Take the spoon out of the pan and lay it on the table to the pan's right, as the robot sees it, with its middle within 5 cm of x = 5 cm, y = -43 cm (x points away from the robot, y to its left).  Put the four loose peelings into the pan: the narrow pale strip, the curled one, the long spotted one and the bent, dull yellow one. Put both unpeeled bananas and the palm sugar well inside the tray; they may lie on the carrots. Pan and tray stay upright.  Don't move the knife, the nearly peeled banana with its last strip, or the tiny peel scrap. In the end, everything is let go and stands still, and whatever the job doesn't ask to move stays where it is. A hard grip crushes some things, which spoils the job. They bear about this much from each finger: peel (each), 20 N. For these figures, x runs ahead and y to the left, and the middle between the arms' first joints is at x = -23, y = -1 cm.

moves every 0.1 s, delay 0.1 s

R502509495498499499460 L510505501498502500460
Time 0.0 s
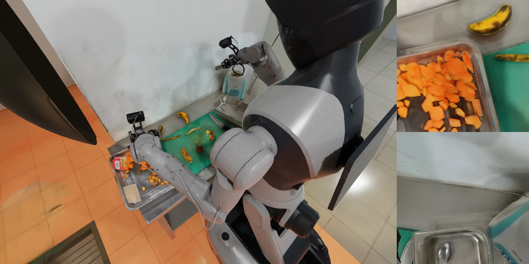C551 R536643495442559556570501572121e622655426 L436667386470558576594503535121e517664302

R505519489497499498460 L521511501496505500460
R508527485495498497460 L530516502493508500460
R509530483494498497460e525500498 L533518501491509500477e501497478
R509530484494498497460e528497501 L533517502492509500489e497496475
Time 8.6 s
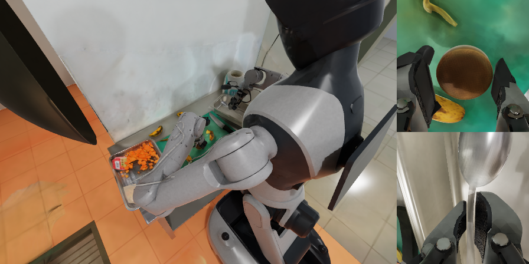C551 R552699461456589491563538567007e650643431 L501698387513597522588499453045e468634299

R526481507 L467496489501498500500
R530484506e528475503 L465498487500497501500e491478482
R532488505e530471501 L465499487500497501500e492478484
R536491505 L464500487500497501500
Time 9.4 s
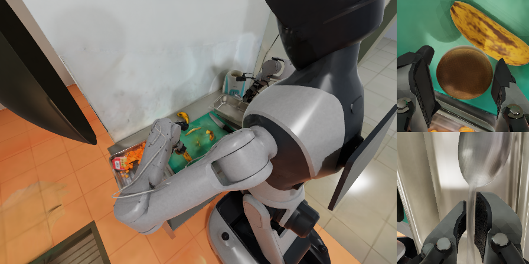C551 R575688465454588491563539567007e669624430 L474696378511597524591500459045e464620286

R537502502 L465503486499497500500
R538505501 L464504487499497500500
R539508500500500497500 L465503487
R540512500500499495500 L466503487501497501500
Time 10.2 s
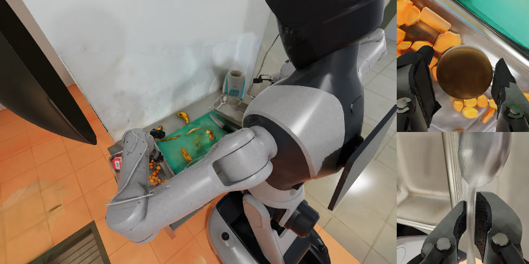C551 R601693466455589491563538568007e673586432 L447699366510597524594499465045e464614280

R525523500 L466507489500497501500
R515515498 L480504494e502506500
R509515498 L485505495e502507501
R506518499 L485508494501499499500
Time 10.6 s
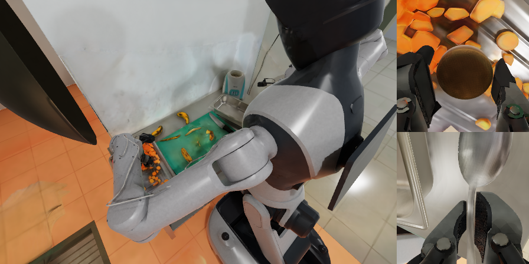C551 R610700467456589492563537568007e674587432 L436702363508597523594500467045e464615281

R506518498 L482508493
R503513498 L487505495
R502511499 L491506498500499500500
R501510499 L493506499
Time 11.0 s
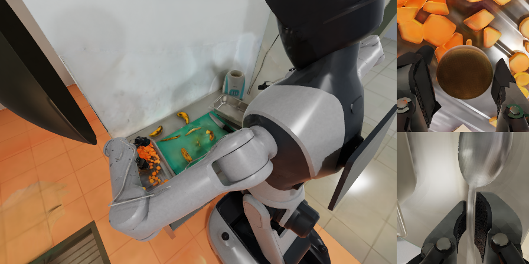C551 R612706467456589492563537568007e675592431 L430705360508597524595500468045e464616282

R500509498 L495506499
R499508498 L496506499
R500508498 L496506499
R500508499 L496506499
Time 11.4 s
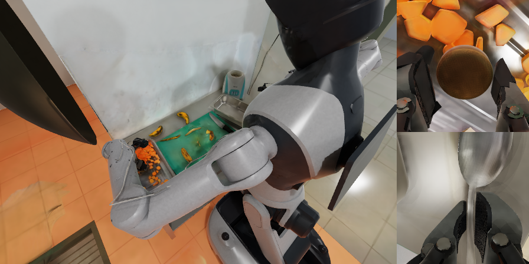C551 R612709467456589492563538568007e676596431 L428707359508597524595500469045e464618283

R500506499 L497505499
R499504499500500500514 L500503500500499500517e498496502
R500504499500500500514 L501503500500499500517e497495501
R500503498500500500510 L500501500500500500512
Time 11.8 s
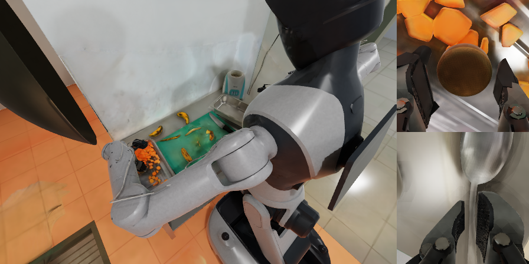C551 R612711467456589492563538568018e676599430 L427709359508597524595500470059e464618284

R500502498
hold
R500501498
hold
R500501498
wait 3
R501493501501497499500 L500497501
R502486503502494499500 L501493502500502500500
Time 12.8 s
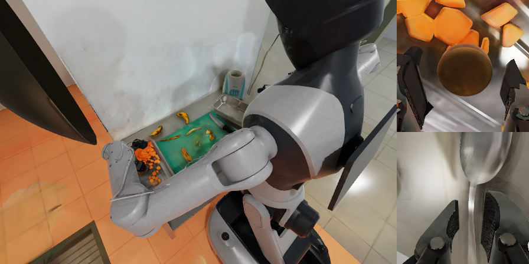C551 R612711466456589492563537568019e676598430 L427708359508597524595500470060e463617284

R498476499503490498500 L502490509
R494469494504488498500 L502488515501502501500
R491467491504488498500 L503488518501503501500
R488473486504489497500 L503490519501503501500
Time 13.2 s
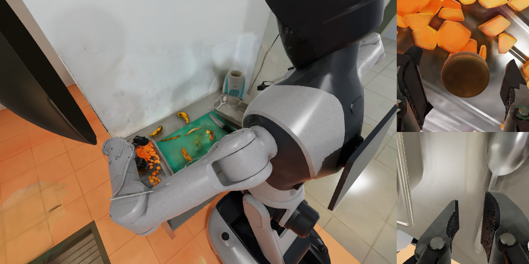C551 R611702464459591489554533578019e674589432 L428705363508597524594500467060e463617285

R481478481504488498500 L504492521501502501500
R479480479503488498500 L504493520501502501500
R477483478503488498500 L504493520501503501500
R476486477504488499500 L504494520501503501500
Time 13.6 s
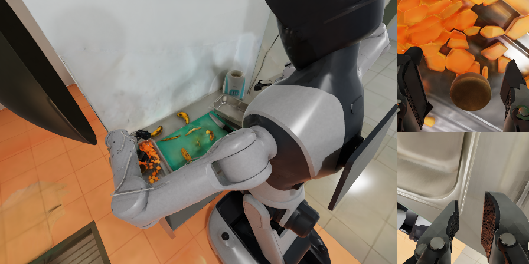C551 R604694457465593487541528587019e672581432 L430702370508597525593502464060e462619289

R475488475504488499500 L503495520e496499513
R476491474503488498516e505516500 L503496519500502502500e496498513
R474492473503488499516e507529501 L503496519500502502500
R471493472503489500509 L504496519500503501500
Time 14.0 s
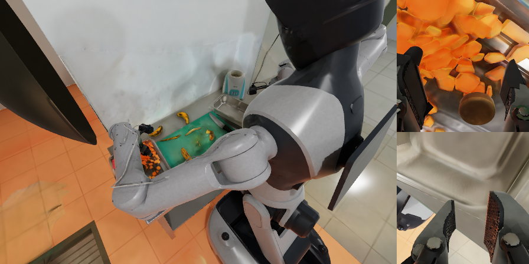C551 R595689447471595487526521594030e672583433 L431700378507597525592503461060e461619295

R472494472502488500500 L503497519
R471496470501489500500 L503497520501502501500
R476499470502488498500 L504497519501502501500
R480502468503486496500 L504498519500502501500
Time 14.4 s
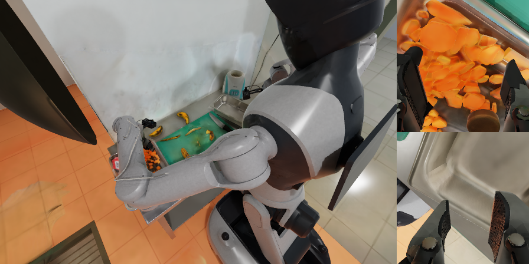C551 R583687437473595487512516598035e668589437 L433699386507596526591505458060e461621301

R479502470503487497500 L503498519500503501500
R478501471503486497500 L504498520500503501500
R477502472503486497500 L503498519500502502500
R476504471503487497500 L504498520500502501500e498496516
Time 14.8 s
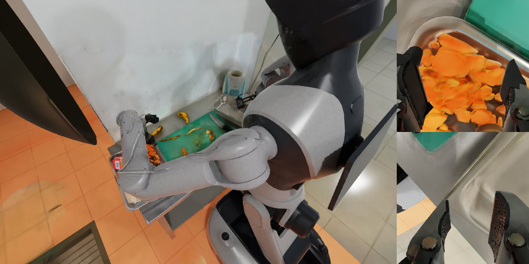C551 R573687426478597488495511599035e649580447 L435698394507596526589506455060e461622307

R477504471503487497500 L503499519500502501500e498495517
R477505471503486498500 L502498519501502502500
R476507472504487498500 L503499520501502501500
R476508473503488497500 L504499520500502501500
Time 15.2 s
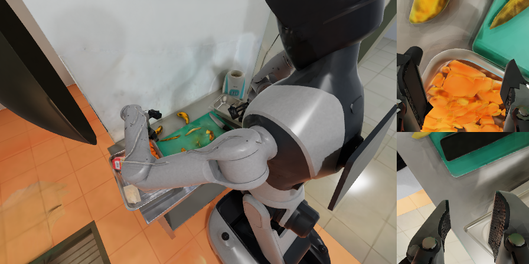C551 R564689415483598489478507597035e628578451 L436698402506596526588508452060e461622314

R476510472503487497500e448510499 L504500520500502501500
R476513474504487498500e450513496 L504500519500503501500
R478513474503488498500 L503501518
R487508484502492499500 L502500512
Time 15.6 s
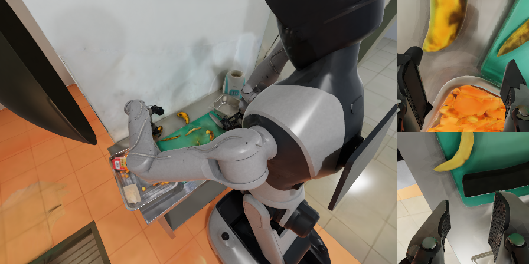C551 R554693405488599492462503593035e608581451 L438698410506596526586509449060e462622321

R490510488501494499500 L502500510501501501500e499493509
R489513489502494499500 L501501510e499492510
R489512488502493499500 L500501509500502501500
R492509491501494499500 L501501507
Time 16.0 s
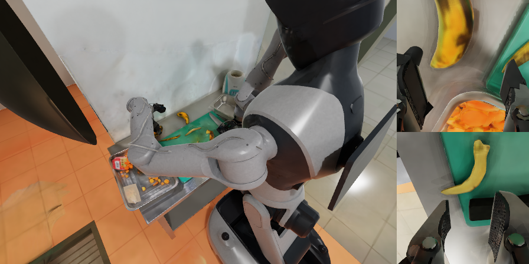C551 R550697400490599494454501589035e597584448 L439698415505596527585510448060e463621326

R495509495501496499500 L501502506
R496509497e485499492 L500502505
R498508497e486497492 L501502504
R498507500501498500500 L500502503
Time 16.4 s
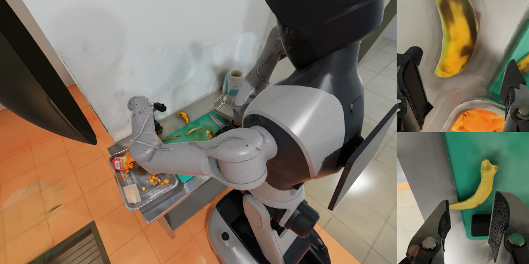C551 R548701398491599494450501587035e591585446 L439699417505596527585510448060e463621328

R498507500 L500502503e499493505
R498507499501498499500 L500501503e498492505
R499507498 L499501502
R499504499
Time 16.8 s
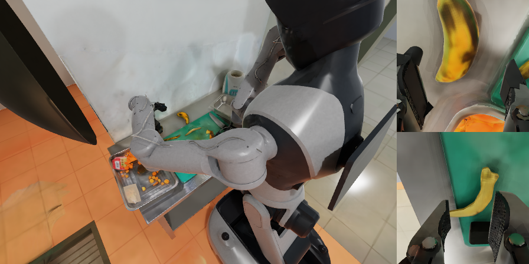C551 R547703397492600495448500586035e588586444 L439700418506596527584510447060e463619330

Re495495496
Re496495496
hold
hold
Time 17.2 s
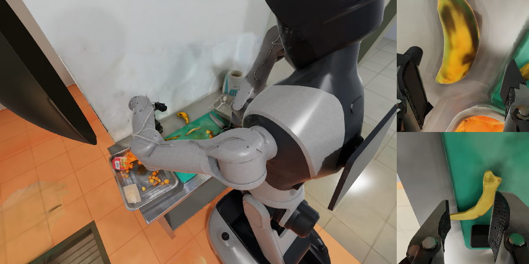C551 R547704397492600495448501585035e586585443 L439700418505596527584510447060e463619331

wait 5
R499500502 L500502501500501500500
R498501505 L500505503
R498501505 L500505502
R498501505500502501500 L500505502
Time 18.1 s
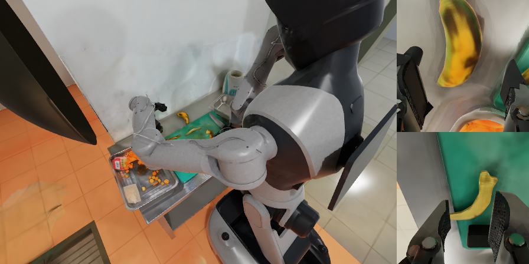C551 R547704398493600495448501585035e586585443 L439701419505596527584510447060e464619332

R498502506 L500506501500501500500
R499502506e496494496 L501506501
R499503504e494494495 L501507500e500496505
R498503505501501500500 L501508500e501495506
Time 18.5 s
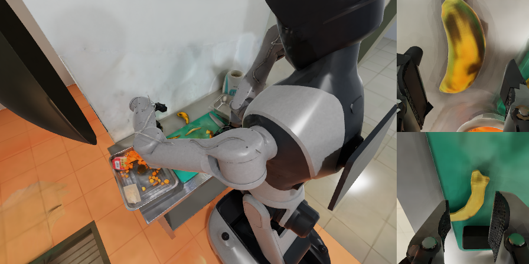C551 R546705400492599494449501586035e586584443 L439703420506596528584510446060e465620333

R498503504 L498504500499501501500
R499505502 L499504500
R500506500 L500506501
R501505499 L500506500
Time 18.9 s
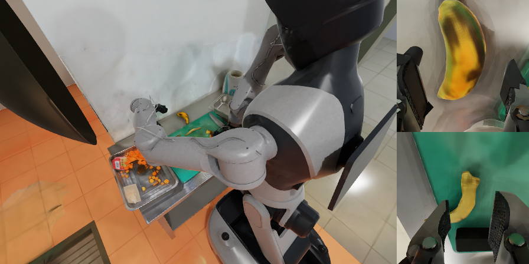C551 R545706401492600495450500587035e585584442 L439705421505596527583511446060e465619335

R500506500e493499495 L501507499
R500507500e492499494 L501507499
R500505501 L501507499
R500503500 L501505499
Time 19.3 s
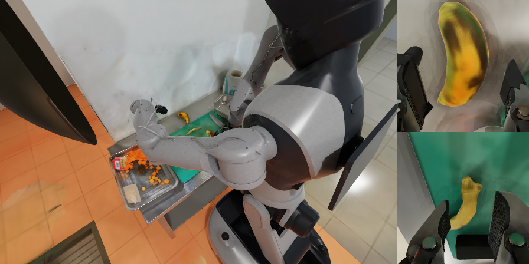C551 R545709401492600495450500587035e583585441 L439708421505596527583511446060e466620336

R500504499 L501505498e500495504
R501505499 L501505499e500495504
R501504499 L497504499
R500504499e493498495 L499503500
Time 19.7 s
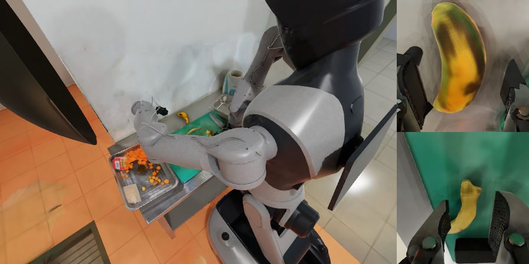C551 R546710401492600495450500587035e582585441 L439710421505596527583510446060e466619338

R500504499e492497494 L500503499
R500500500 L500500500
R500500500 L500500500
hold
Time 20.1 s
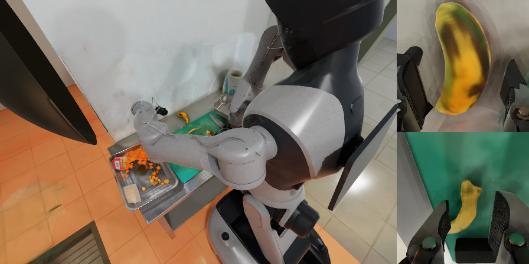C551 R545710401492600495450500587035e581584440 L438710421505596527583511446060e467619338

hold
R500500500500500500495 L501500500500500500495
R500500500500500500495 L501501500500500500495
R500500500500500500490 L500501500500500500490
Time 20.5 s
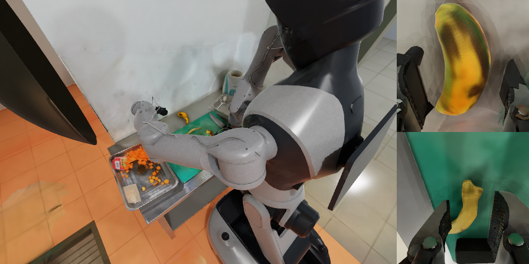C551 R546710401492600495450500587032e581584440 L438710421505596527583511446058e467619339

R500500500500500500490 L500501499500500500490
R500500500500500500490 L500501500500500500490
R500500500500500500490 L500501500500500500490
R500500500500500499490 L500501500500500500490
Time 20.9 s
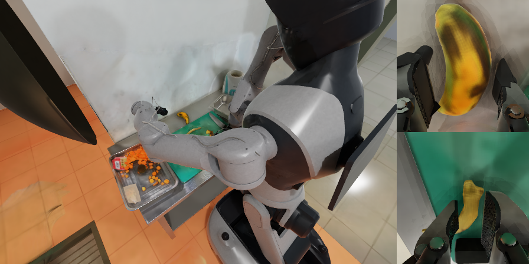C551 R546710401492600495450500587018e581584440 L438710421505596527583511446045e467619339

R500500500500500499492 L500500499500500500490
R499500499500501500495 L500500499500500500490
L500501500500500500490
L500500500500500500490
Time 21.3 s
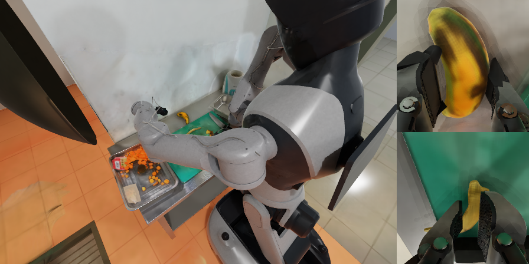C551 R546710402492600495451500587013e581584440 L438710421505596527583511446033e467619339

R501500499500500500505 L500500500500500500490
L500500500500500500495
L500500500500500500495
R500493500 L501493499500500500495
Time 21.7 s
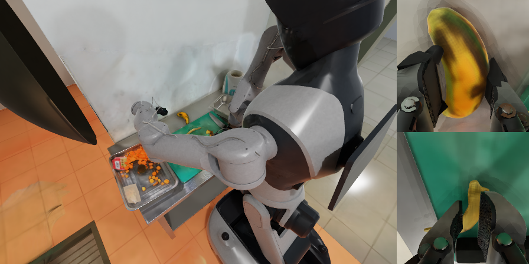C551 R546710401492600495451500587013e582584440 L438710421505596527583511446031e467619338

R500487500 L501487499500500500505
R499474501 L501473500
R499464502 L502461502
R498475502 L501472503
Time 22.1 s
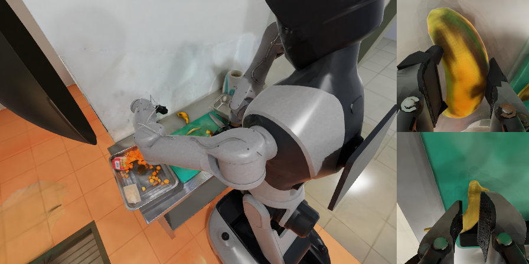C551 R546703401493600495451501587013e583580440 L439704419505597526583510446031e464617335

R498491503 L500489504
hold
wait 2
R507494511 L500490489500497500500
R513489520 L501482476500495500500
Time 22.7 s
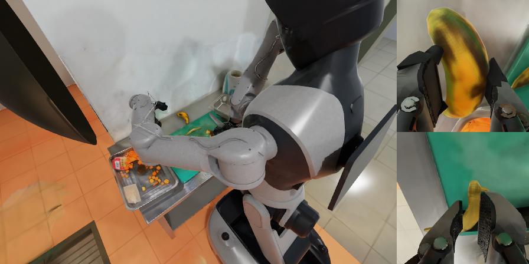C551 R546698402492600495450500587013e587575441 L440699419505596527584510446031e462614331

R510489520 L500482478501496500500
R510490520 L501487476501494500500
R513490522 L501489470501491500500
R514489525 L500490465500490500500
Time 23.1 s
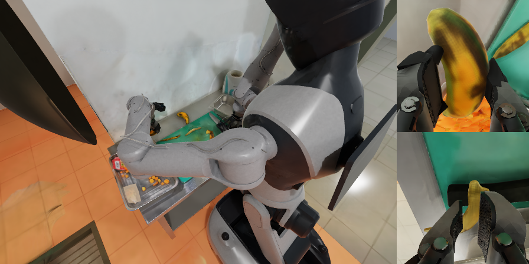C551 R551694409493600495450501587013e594570443 L440693409502596528589511455031e458611319

R514489525 L501492465500490500500
R514490525 L502493465500491500500
R514491525e530494506 L501495464500491499500
R514493525e530496506 L501496465500490499500
